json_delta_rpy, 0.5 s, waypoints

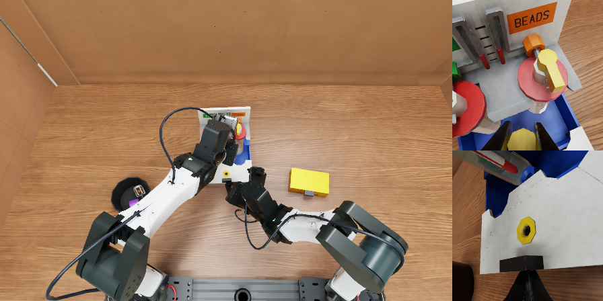R 299 45 73, 65 54 -54, -5 -68 -73, 3. L 400 58 178, 71 -25 -66, -34 -94 0, 17. Camera -18 47 923, 46 1 -89, 1 -100 -1

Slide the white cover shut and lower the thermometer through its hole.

{"right": {"position": {"x": 39.6, "y": 3.2, "z": 2.9}, "rotation": {"roll": -0.2, "pitch": -0.2, "yaw": 0.4}, "grip": 0.02}, "left": {"position": {"x": -0.2, "y": -1.6, "z": 12.4}, "rotation": {"roll": -0.6, "pitch": -1.7, "yaw": -0.1}, "grip": 0.04}}
